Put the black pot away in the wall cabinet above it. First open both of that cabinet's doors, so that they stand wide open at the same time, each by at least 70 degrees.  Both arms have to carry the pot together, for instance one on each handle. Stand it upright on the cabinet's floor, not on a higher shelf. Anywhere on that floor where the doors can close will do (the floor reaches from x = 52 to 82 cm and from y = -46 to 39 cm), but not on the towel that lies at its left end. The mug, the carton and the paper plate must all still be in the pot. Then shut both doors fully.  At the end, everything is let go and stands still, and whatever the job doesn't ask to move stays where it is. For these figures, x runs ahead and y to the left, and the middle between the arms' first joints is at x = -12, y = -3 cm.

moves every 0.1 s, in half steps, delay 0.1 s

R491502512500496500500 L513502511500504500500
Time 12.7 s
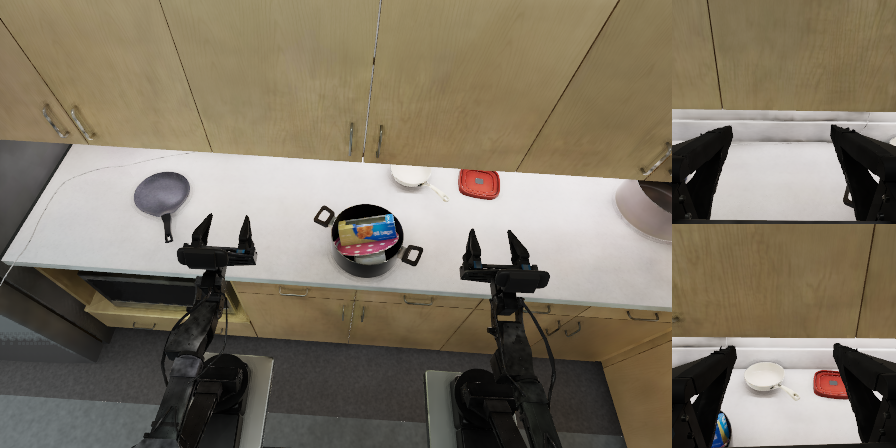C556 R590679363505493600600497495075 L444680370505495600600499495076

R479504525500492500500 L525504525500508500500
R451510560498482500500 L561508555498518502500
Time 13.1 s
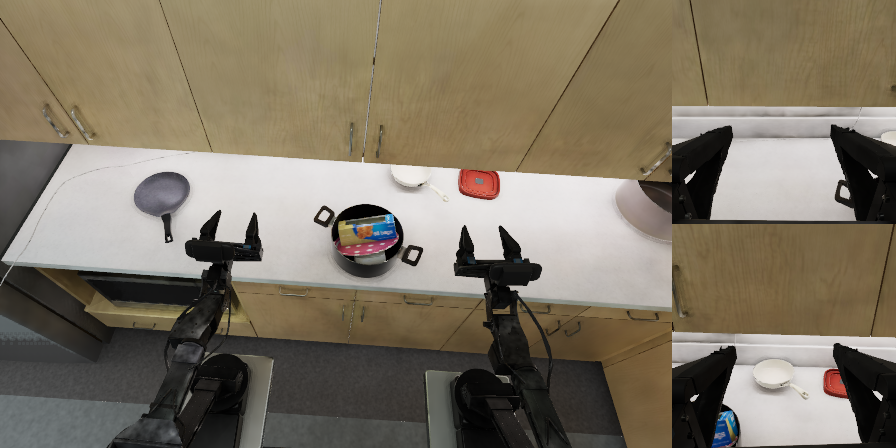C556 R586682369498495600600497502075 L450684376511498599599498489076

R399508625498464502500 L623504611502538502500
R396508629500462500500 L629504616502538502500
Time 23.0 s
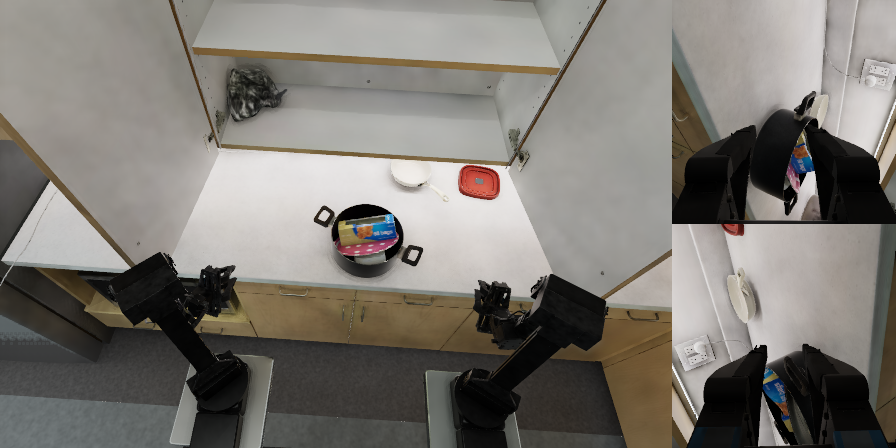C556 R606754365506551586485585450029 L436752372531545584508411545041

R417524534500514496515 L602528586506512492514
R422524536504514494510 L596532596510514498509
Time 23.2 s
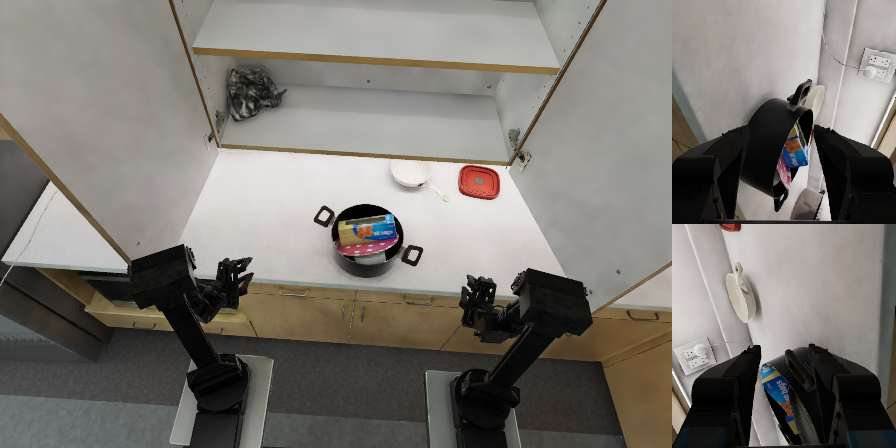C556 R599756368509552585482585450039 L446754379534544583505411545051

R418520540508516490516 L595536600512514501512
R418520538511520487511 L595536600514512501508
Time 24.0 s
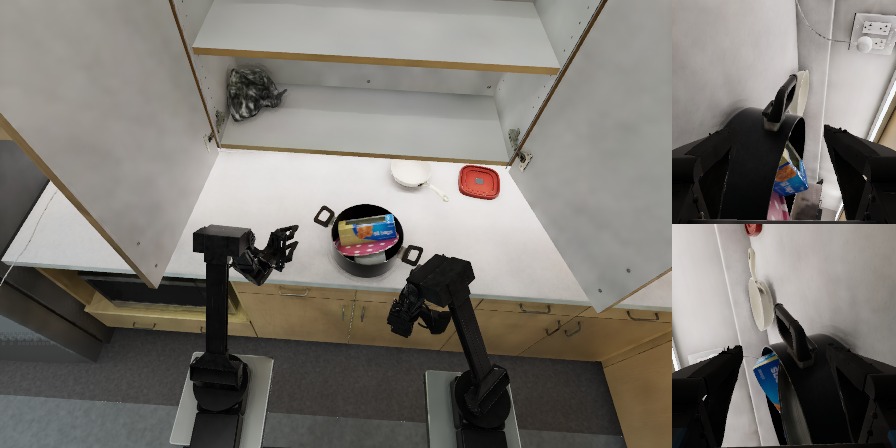C556 R566766379538533587485594471065 L476767414543529586510404527065

R484500495510510492500 L521500517
R496494498506504494500 L510496504
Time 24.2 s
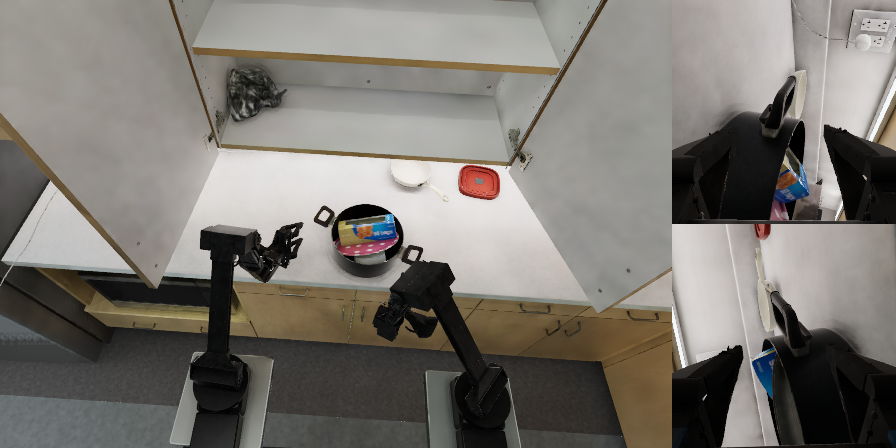C556 R563768378543528586486596476065 L478769417543527586510404525065

R500492498 L506492498
R500492500 L508494496
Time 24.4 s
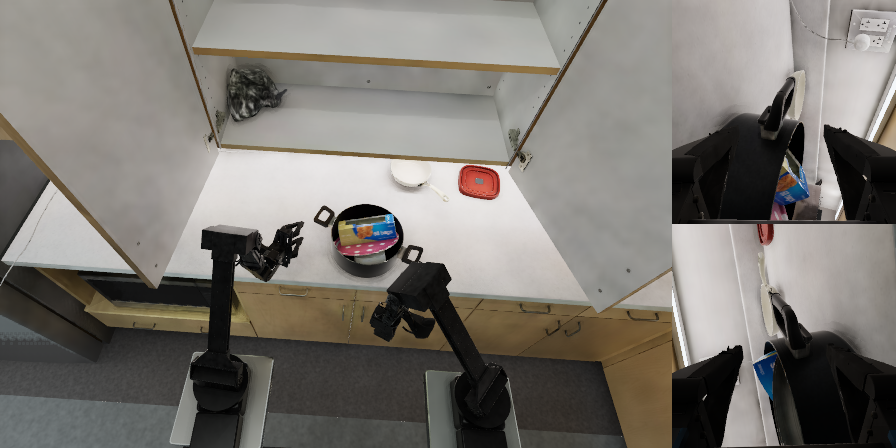C556 R563768378545526585486596477065 L479769418543526586510404525065

R500492498 L508494496
R500492498 L508492496
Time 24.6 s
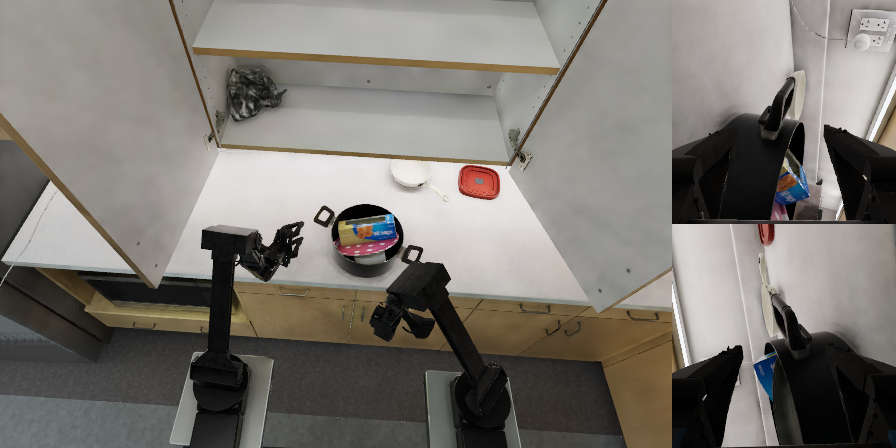C556 R563768378545526585487597478065 L479769418543526586510404525065

R500492498 L504492498
R498494498 L500494498
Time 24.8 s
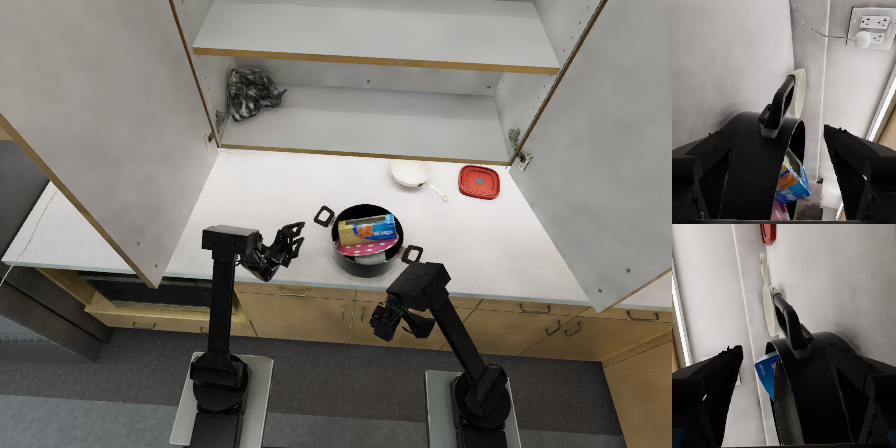C556 R563768378545525586487597478065 L479769418544526586510404524065

R500494498 L500494498
R502496498 L500494498
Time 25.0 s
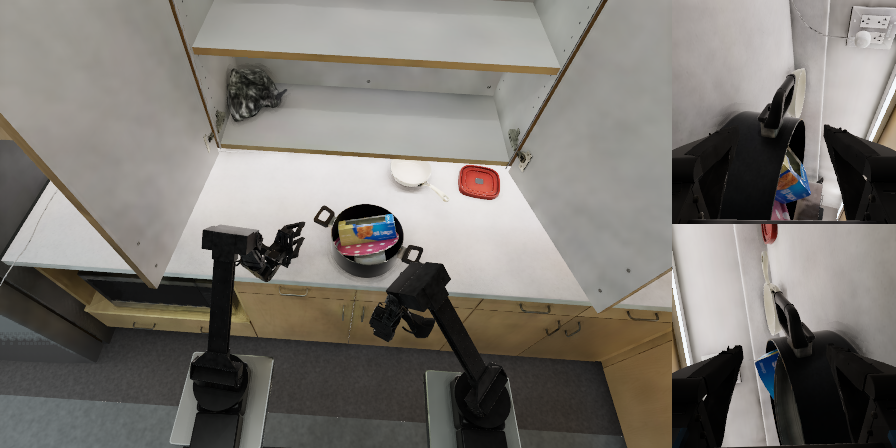C556 R562768378545525586488597478065 L479769418544526586510404524065

L500496498
hold
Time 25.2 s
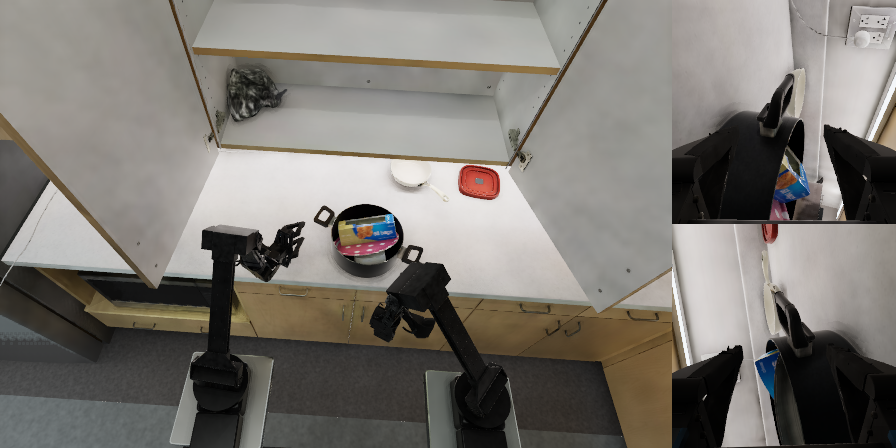C556 R562767378544525586488597478065 L479768418544526586511404524065

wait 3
R504504508504500498500 L506506510506500498500
R511510514510500496500 L515512519510500496500
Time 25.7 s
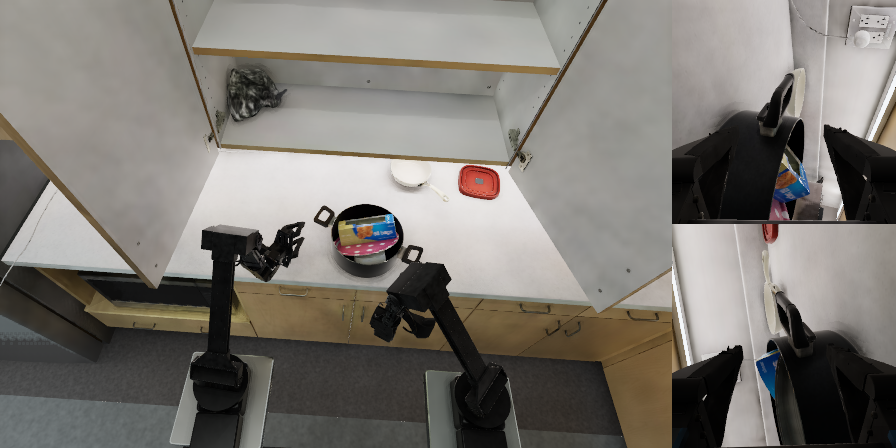C556 R562767378544525586489597478065 L479768418544526586511403524065

R527526533520502491500 L528526541518500489500
R540534550527504487500 L539534556525500487500
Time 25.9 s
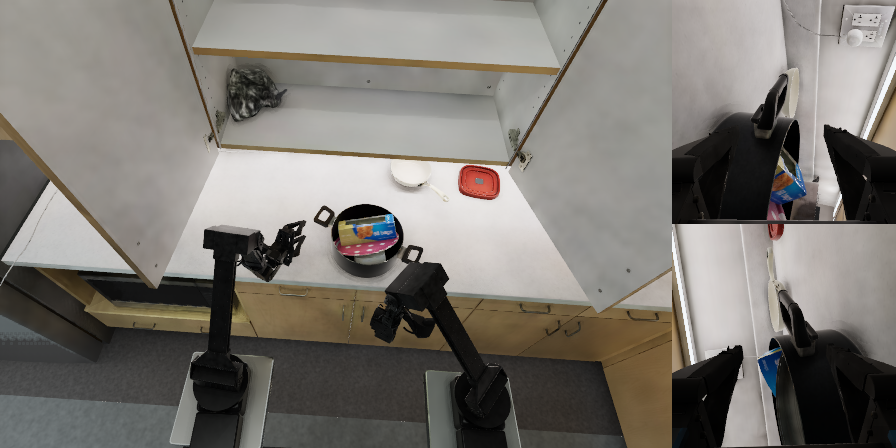C556 R563767379544521588491598481065 L481768420545522587509402520065

R547530560526504489500 L541534562523500487500
R545524560522504491500 L539528564520500489500
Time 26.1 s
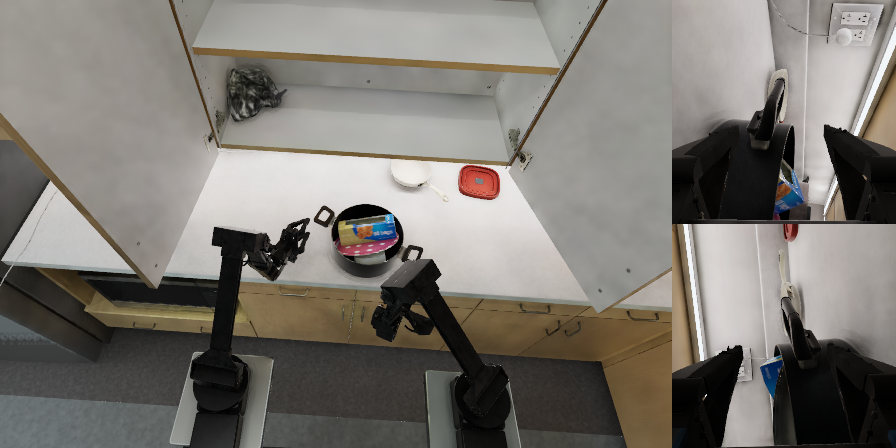C556 R566770384545512589495599489065 L484771425546513588505401512065

R539516558516502495500 L533522563516498491500
R534514555512502495500 L529516559512498491500
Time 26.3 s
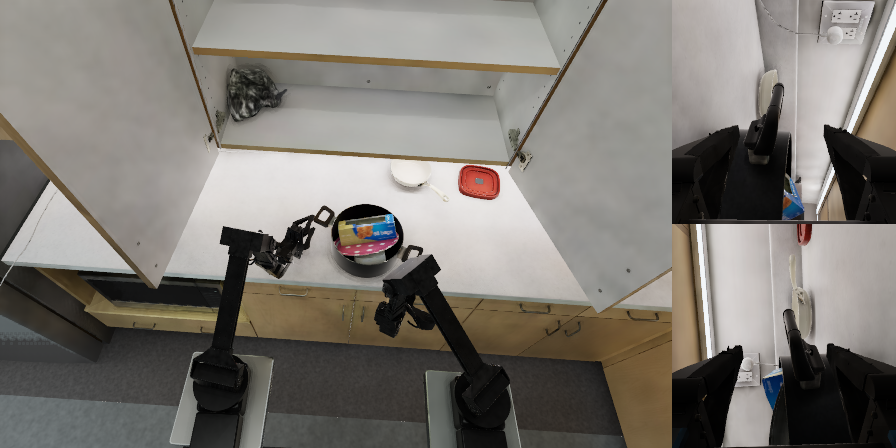C556 R569771389545505589498600495065 L488772430546507589503400506065

R528510545508502498500 L524512547508498494500
R524510537506502498500 L520510539
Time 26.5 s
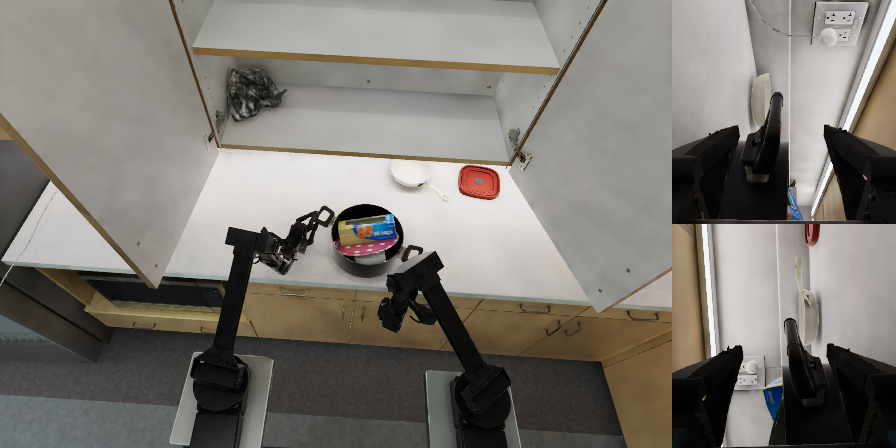C556 R572772393545502589499600499065 L490773435546502589501400502065

R515506523504502498460 L511510524500500496460
R509506514502502500460 L505510514500500498460
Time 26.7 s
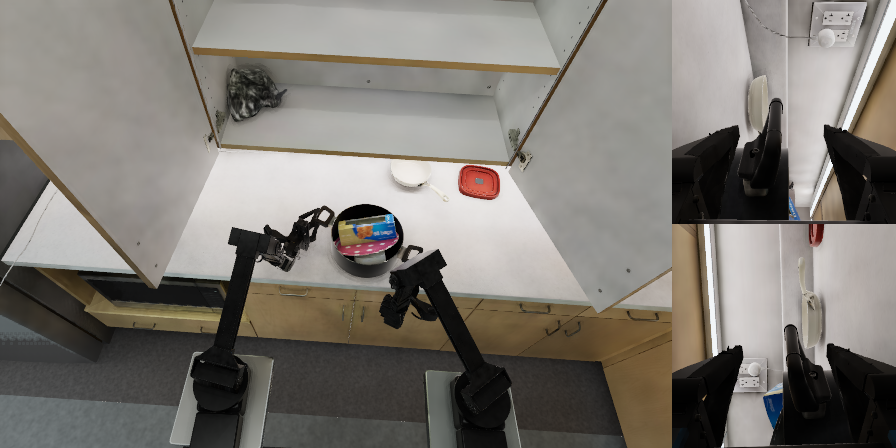C556 R573772396545500589500600500059 L492773437546501589500400501058

R506506506500502500460 L498510506500500498460
R506506506500502500466 L498510506498500498467
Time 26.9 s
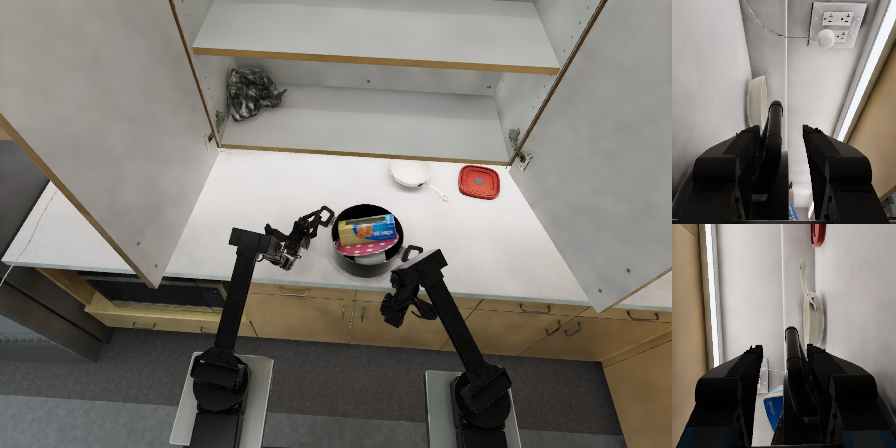C556 R573772396545500589500600500028 L492774438546501589500400501026

R506504506500502500478 L498502506500500498479
R506500508502502500489 L498494510502498498486
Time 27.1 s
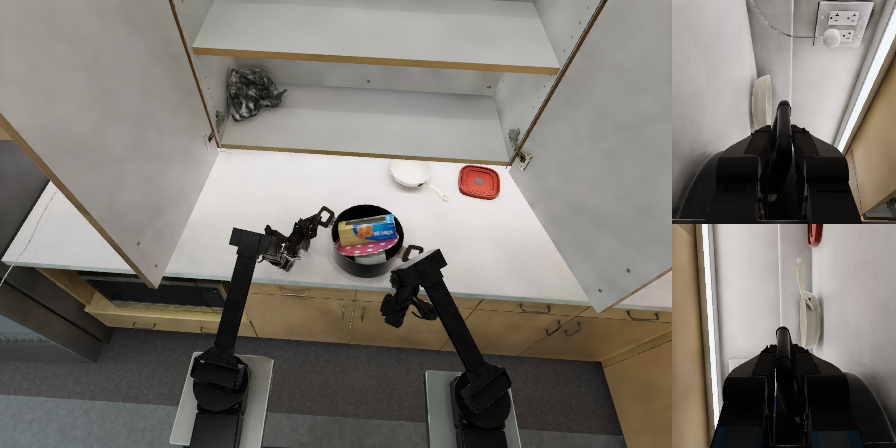C556 R573773396545500589500600499011 L492775438546502589501400502014

R506500506502502500489 L500496508502500498486
R504500504502502500489 L500494506502500496486
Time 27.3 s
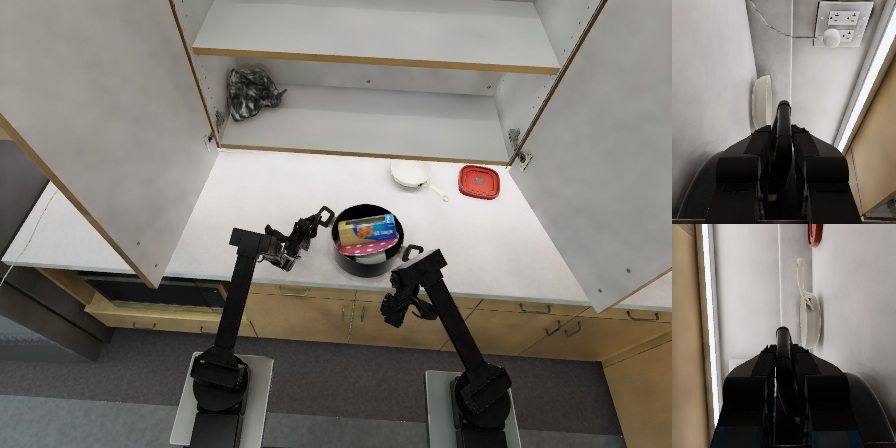C556 R573773396545500589500600500012 L492775438546502589501400502014

R506486502 L498482498
R506474498500498500490 L496470490500496498490
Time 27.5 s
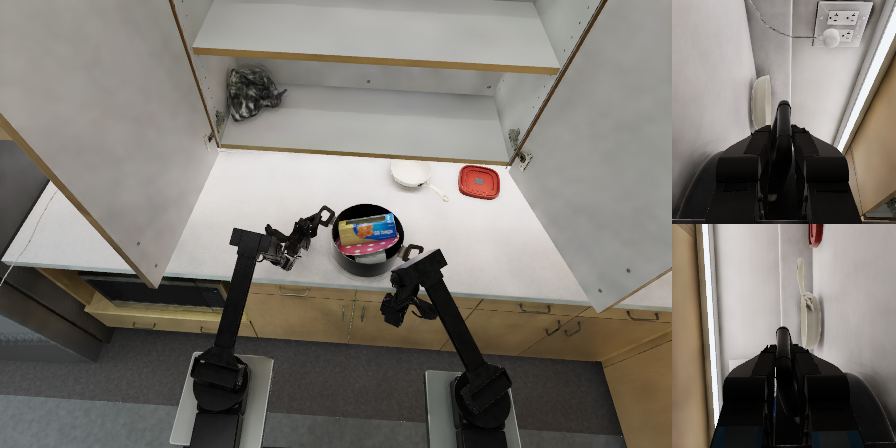C556 R574773397545500589500600500012 L492775438546502589501400502014

R506462496 L495460484
R506454496502496502490 L497446486502494498490
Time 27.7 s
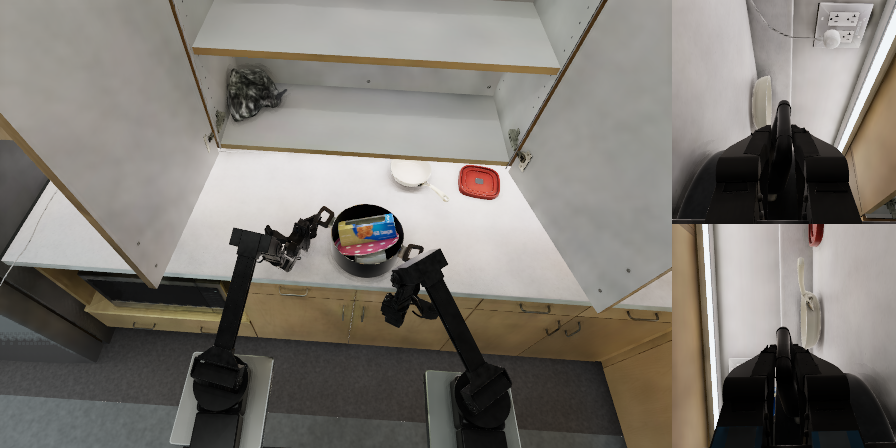C556 R574772396544501590501600499012 L492775437545503589500400503014

R504460498 L498450494504496498490
R504470500 L500456500506498498490
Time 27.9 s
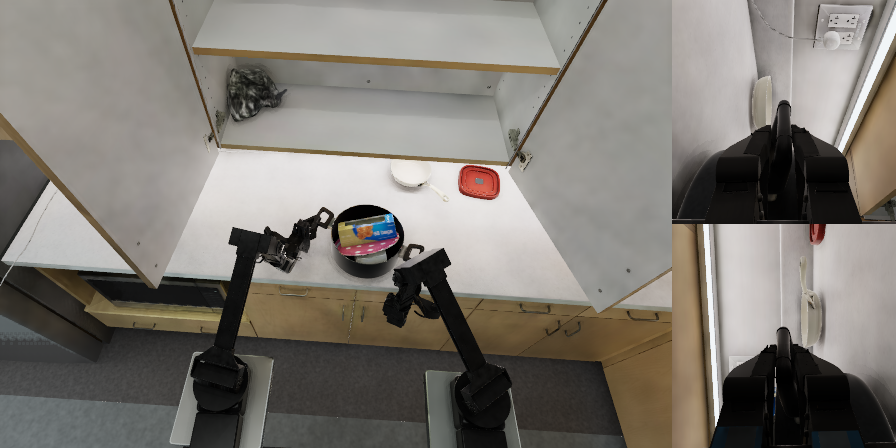C556 R574770396543501590501600498012 L492773435544504590500400504014

R502478500 L500464502506500498490
R502480502 L498466504506498498490
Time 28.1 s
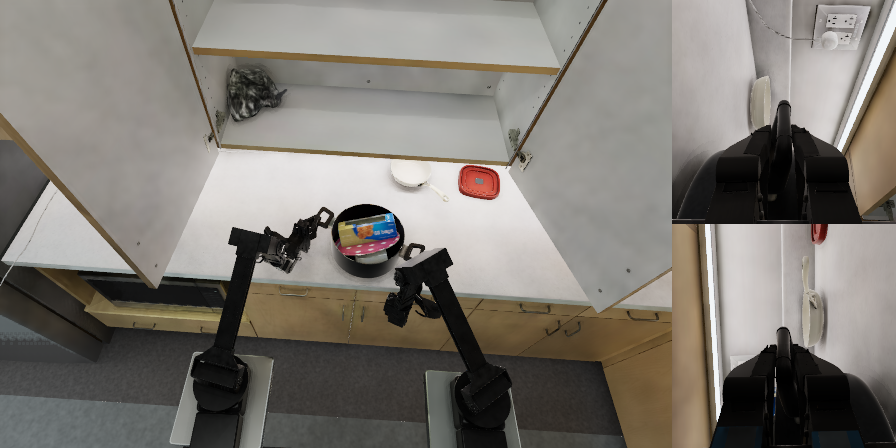C556 R574769396543501590501600498012 L492773435544504590500400504014

R502480502 L498466504506498498490
R500482502 L498466506506500500490
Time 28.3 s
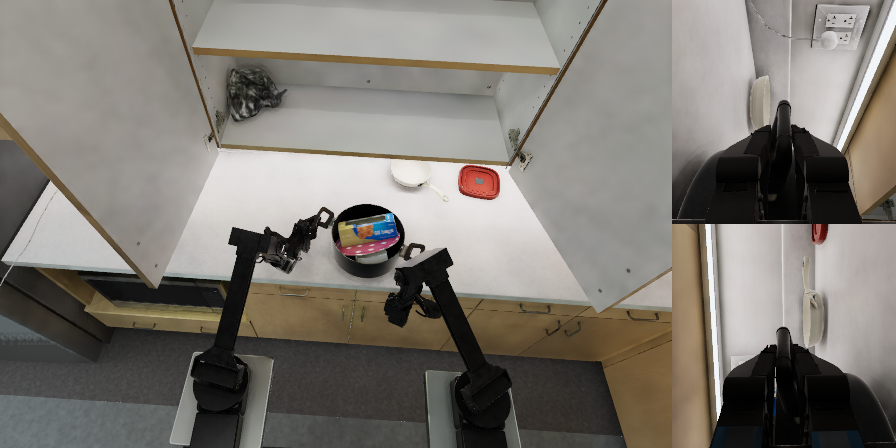C556 R574769396543501590501600498012 L492772435544503590500400504014

R502490500 L498474506
R500494500 L500484504
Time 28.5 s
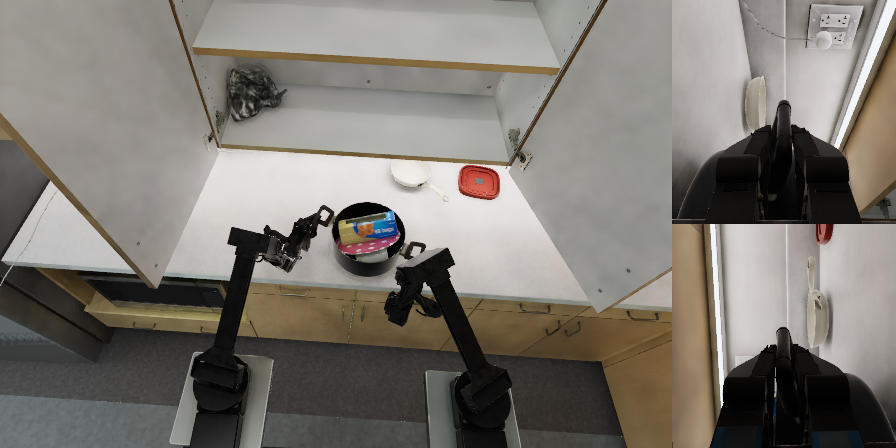C556 R574767396543500590501600500012 L492770435544502590500400502014

L498494500
L498496500
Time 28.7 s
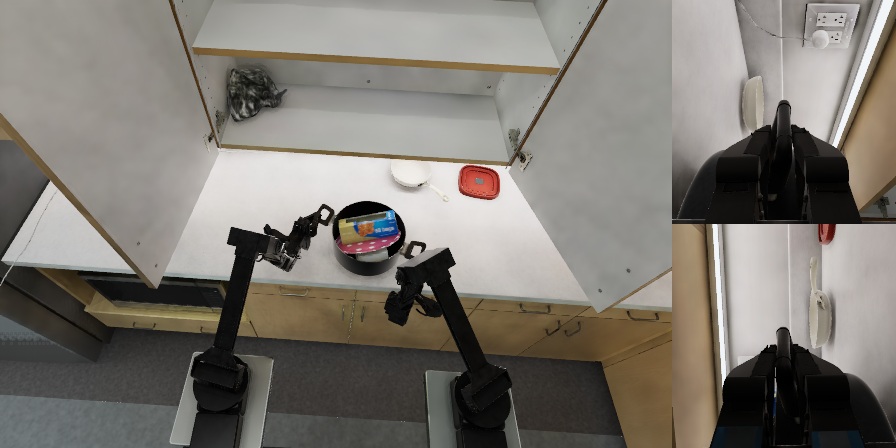C556 R574767396543500590500600500012 L492769435544502590500400502014

L498496502
L498498502
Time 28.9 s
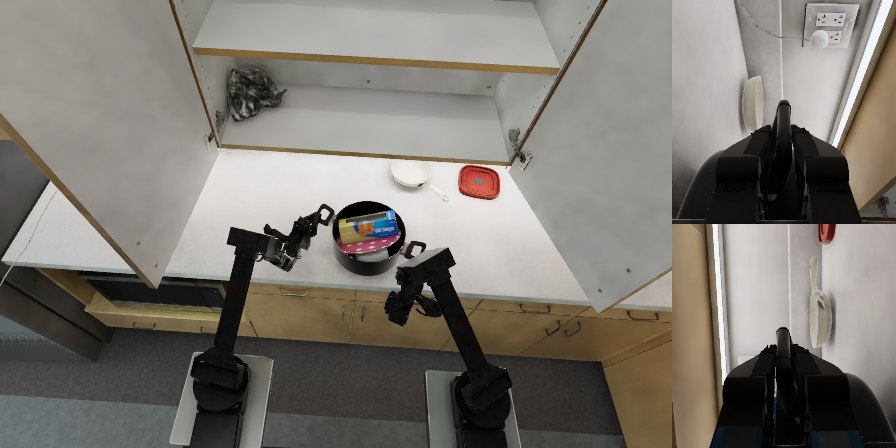C556 R574767396543500590500600500012 L492769435544502590500400502014

L498498502
hold
hold
L498498502
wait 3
R500488502 L496486496500496498490
R498474502500496500490 L492472490
R498442504500490500490 L483440477500490498490
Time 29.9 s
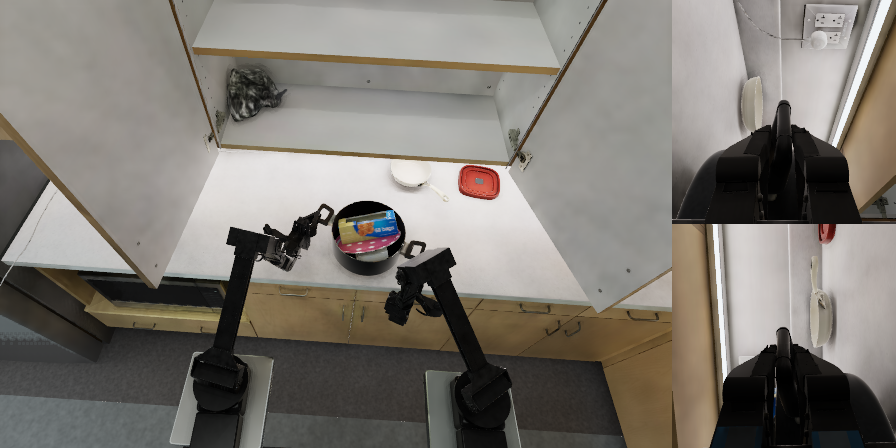C556 R574765396543500590500600501012 L492767435543501590500400502014

R498420504500486498490 L478420465500486500490
R498390508500482498490 L476390455500480500490
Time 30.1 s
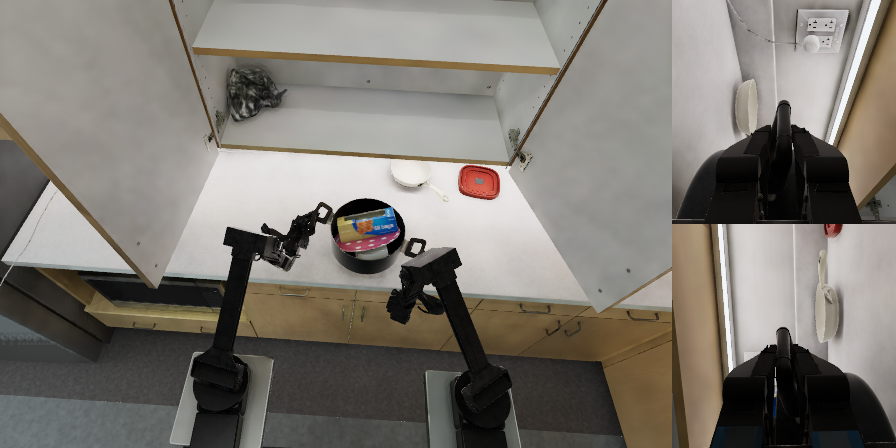C556 R574760396540500592499600501012 L490762433541501591500400502014

R496374510500480498490 L472374447500478500490
R493364512498478498490 L469364443500476500490
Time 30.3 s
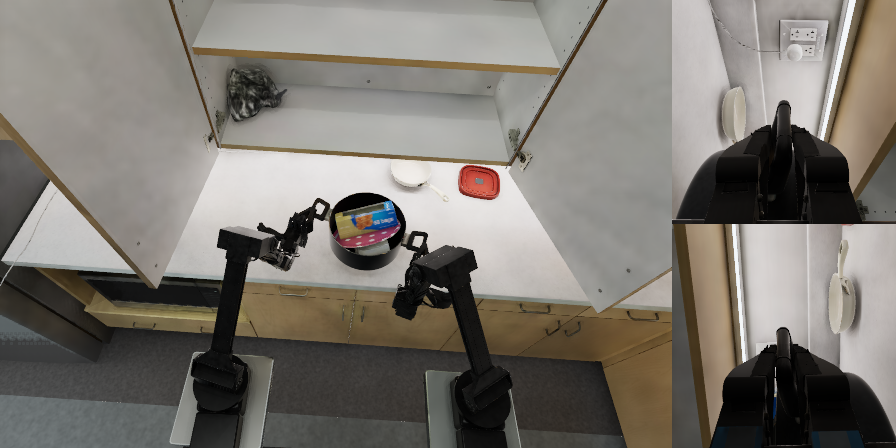C556 R573750397535499594499600501012 L488751429535501594500400501014

R491362512498478498490 L469366441498476500490
R489362513498478496490 L471366443496478500490
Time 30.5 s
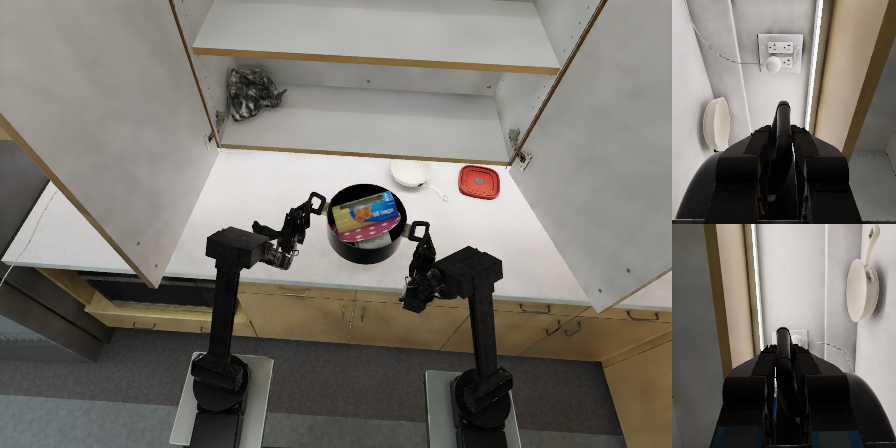C556 R572737398529499596498600502012 L485738425528499596499400500014

R489362515498478496490 L474368447496480500490
R487362517498480494490 L476368453496482500490
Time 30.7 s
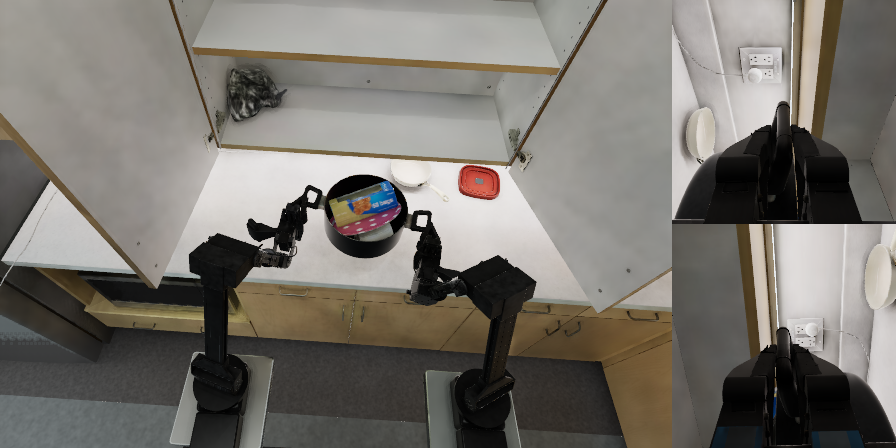C556 R571724399522499597497600501012 L482724420522499598500400499014

R485358519498482496490 L476370459496482498490
R483356527498484494490 L477368475496484498490
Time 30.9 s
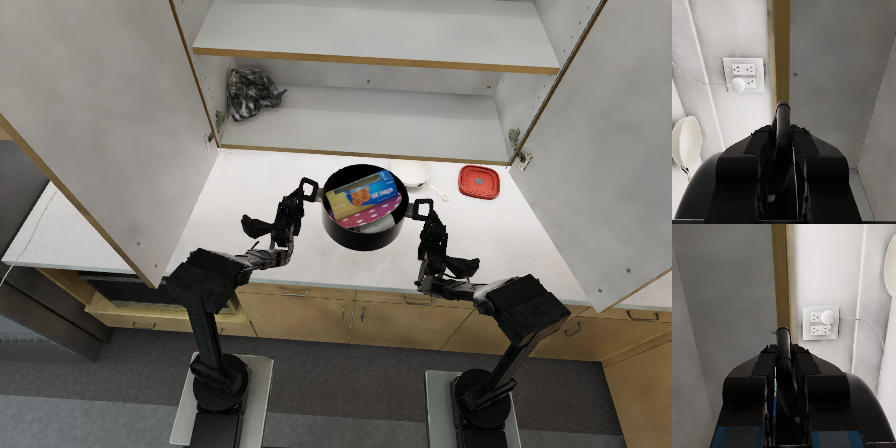C556 R570711400517500599497600501012 L480710416516499599500400499014

R482350537500486496490 L477368489494486498490
R485358569500488496490 L485376527496490498490
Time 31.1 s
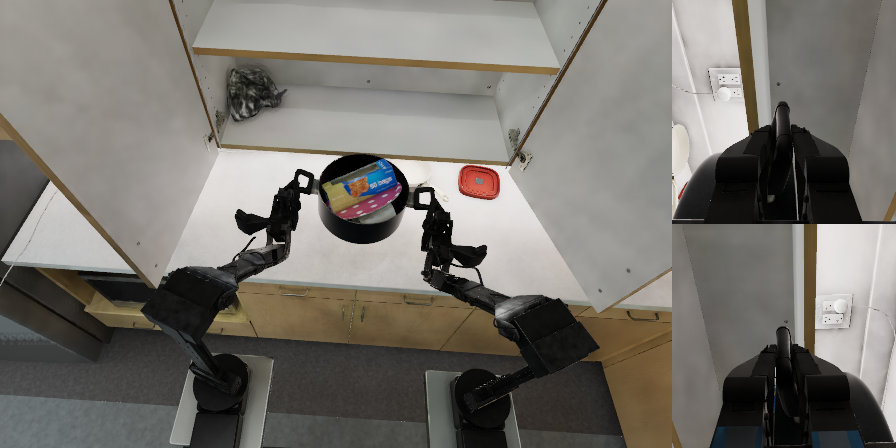C556 R568699401511501599498600500012 L478698413511500599500400500014

R490364595502490496490 L493382558498492498490
R498402630502494496490 L503422604
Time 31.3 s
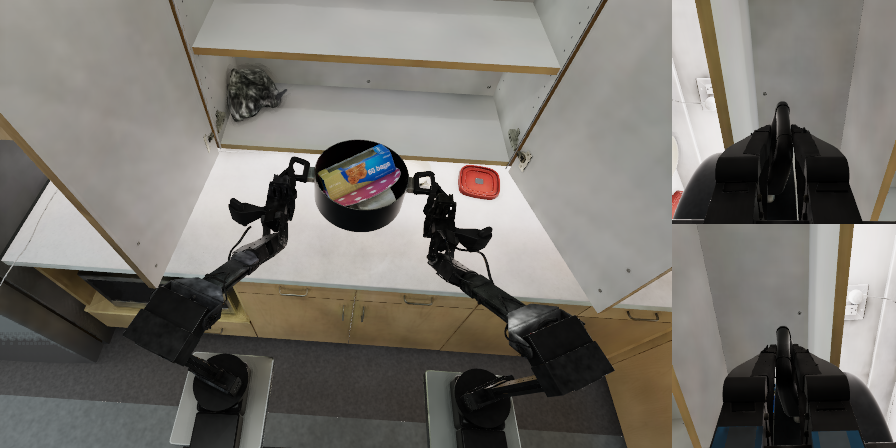C556 R567688406508501600498600499012 L476686414507500600500400500014

R503436652 L508452636
R506476668 L515496661
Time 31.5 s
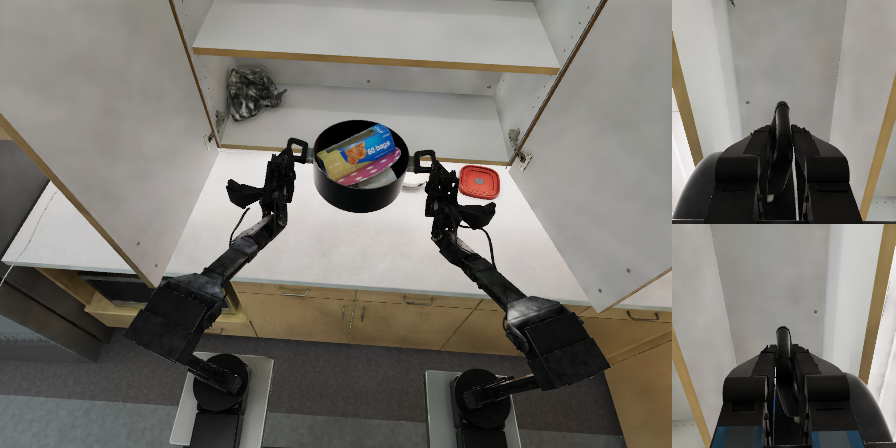C556 R566679416506501600497600500012 L475677422506499600499400499015

R510494672 L518518671
R514498674 L522526673
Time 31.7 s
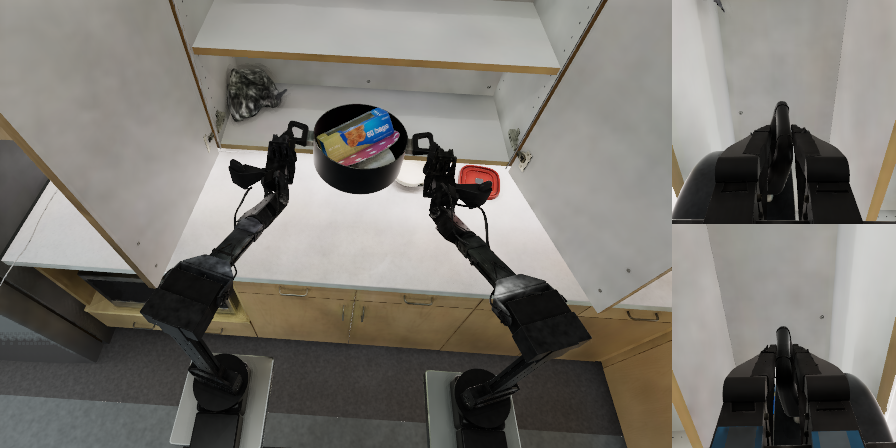C556 R566678430506501600497600499012 L475676435505499600499400499015

R512498674502498494490 L522524673
R511494666504498494490 L522522667
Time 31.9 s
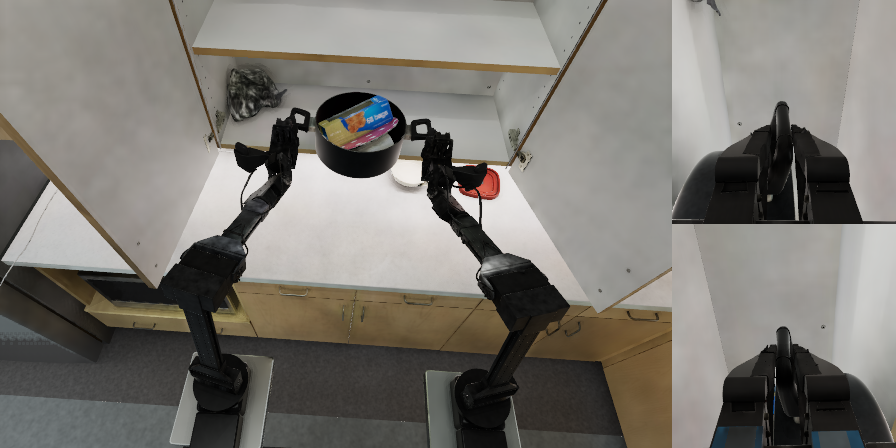C556 R567679444505502600497600498012 L476677450505500600499400500015

R511492658504500496490 L521520659
R510488630504500496490 L520522631
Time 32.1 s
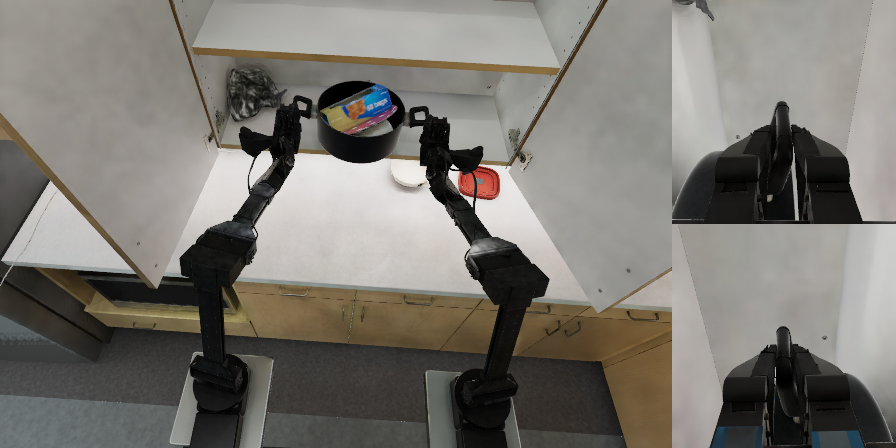C556 R568681458505503600498600498012 L476678464505500600499400500015

R507486604506498498490 L519522605
R507484578508498500490 L520522579
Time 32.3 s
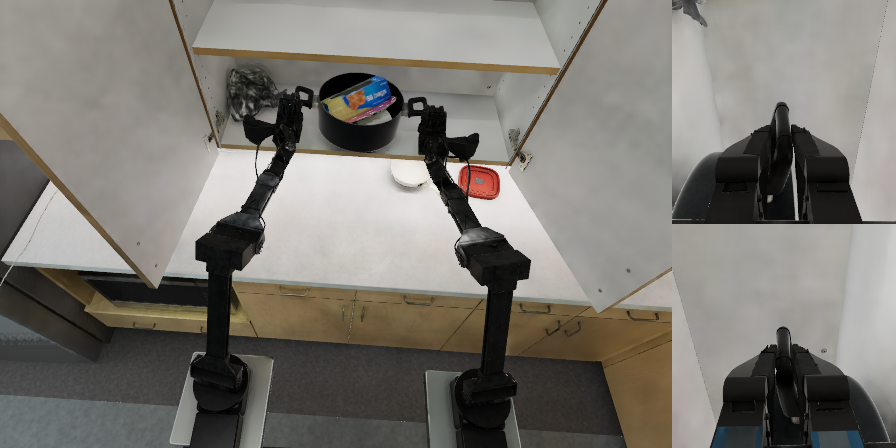C556 R568682469505503600499600497011 L476679474504501600500400501014

R507486564508500500490 L521522565500504496490
R506486548508500500490 L520526551500504494490
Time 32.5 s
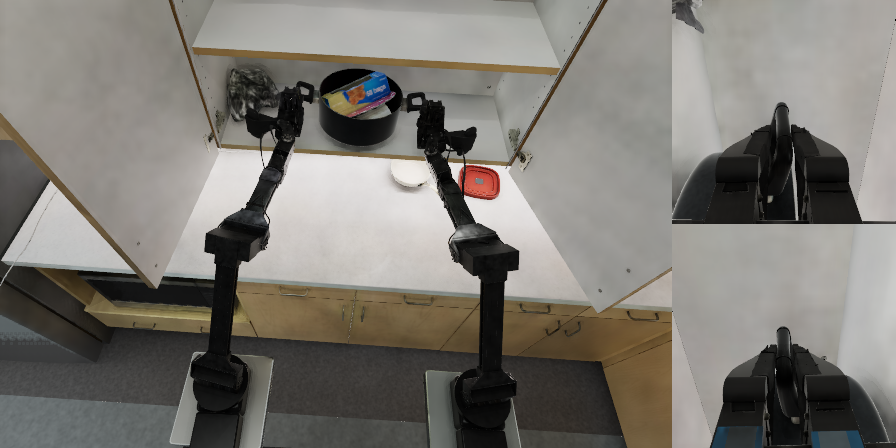C556 R568684475505503600499600497011 L477680481504501600501400501014

R506486540508498500490 L520530541500506494490
R505490530508498502490 L519528531502506496490
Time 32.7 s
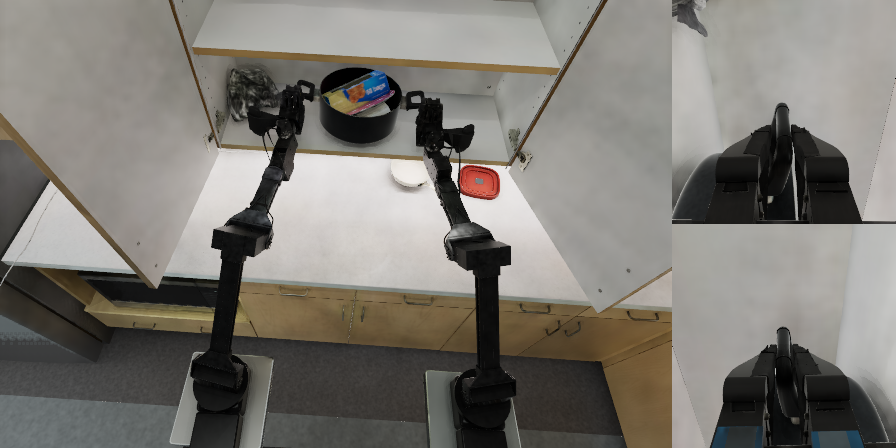C556 R569686479506503600500600497011 L477683485503502600501400502014

R505492522508498502490 L519528523504506496490
R505488514508498500490 L519524515504506498490
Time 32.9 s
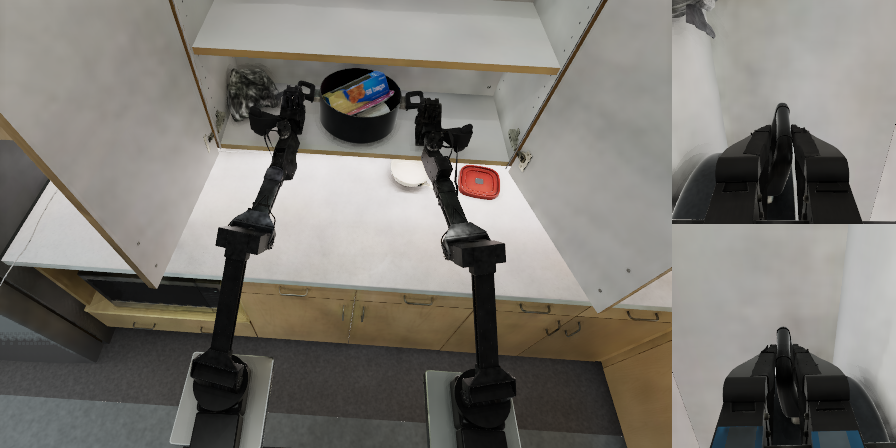C556 R569688482506503600499600497011 L477685487503502600500400502014

R502492508506498498490 L519526511504506498490
R502492506 L518522507502508500490
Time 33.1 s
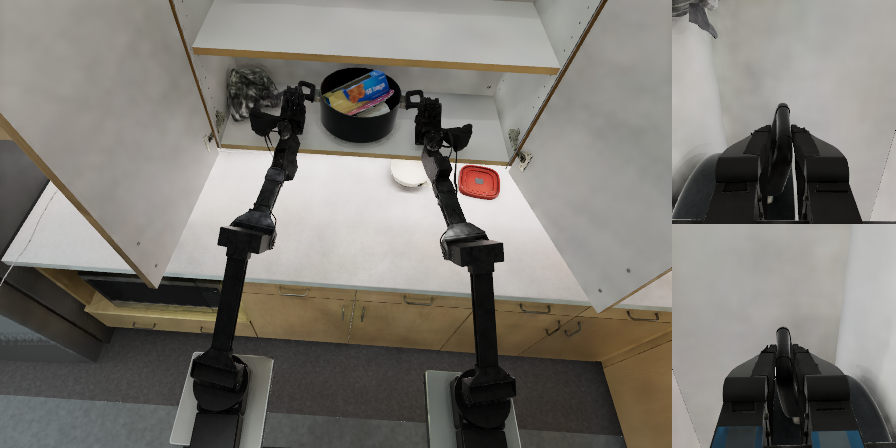C556 R569687482506502600499600498012 L477686488503502600499400502014

R502494506 L518518505502508502490
R502492506 L516516505502506502490
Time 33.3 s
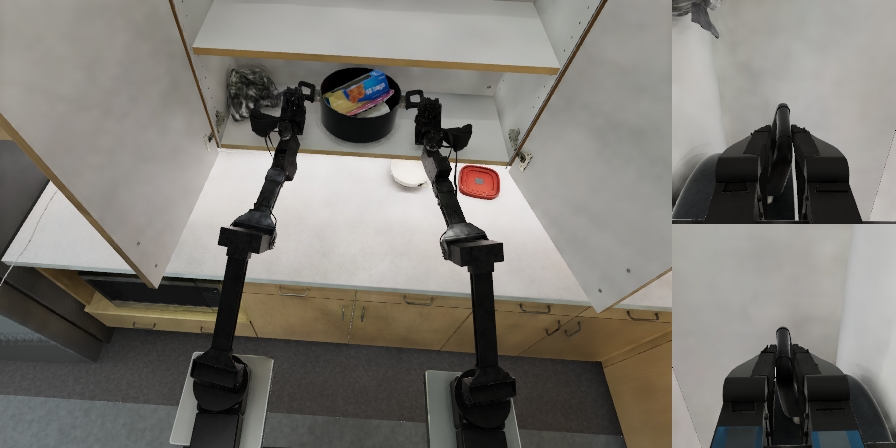C556 R569687483506502600499600498012 L477686488503501600498400501014

R502492506 L518518505500506502490
R504490504504498498540 L518520505500506502540
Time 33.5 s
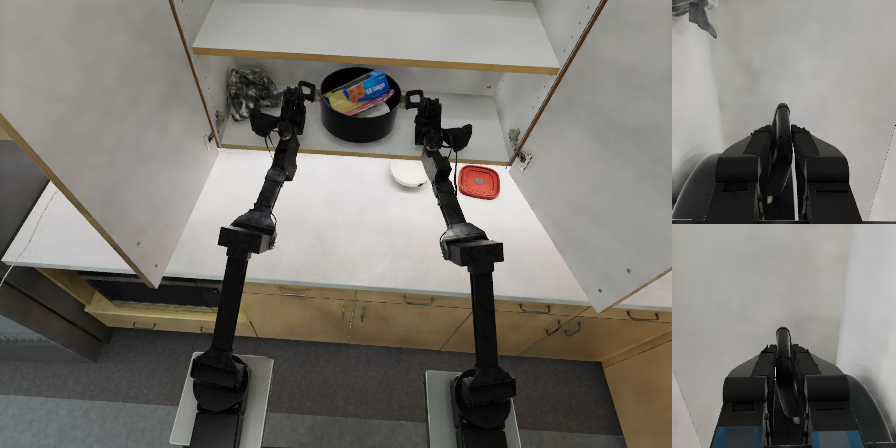C556 R569688483506502600498600498012 L477686488503501600499400501014

R504490504504498498540 L518520503500508502540
R502492502504498496538 L518516503500506504535
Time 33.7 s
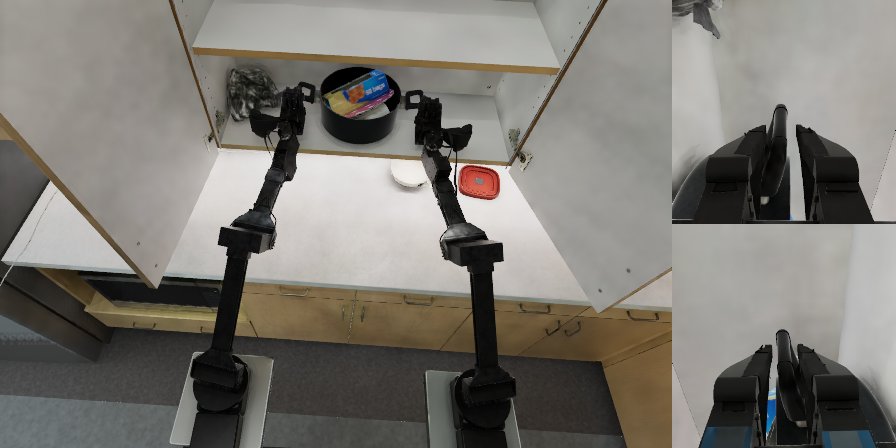C556 R569687483506501600498600499029 L477686488503501600497400501032

R500500502502498498518 L518516501498504506515
R496504500500498498505 L514518501
